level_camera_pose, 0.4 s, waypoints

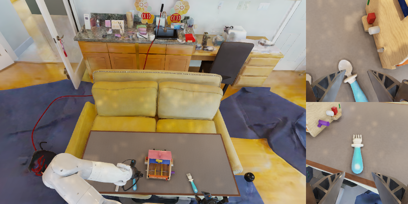R 347 1197 253, -21 70 68, 95 0 30, 47. L -88 1171 383, 19 92 34, 95 -9 -28, 40. Camera 1451, 2 74 67, 100 -3 0
R587799313479570568595500530047 L478793346519592534595491472040

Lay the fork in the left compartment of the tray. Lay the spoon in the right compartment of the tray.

R587800313479571568595500530048 L476793341500596528600498508041
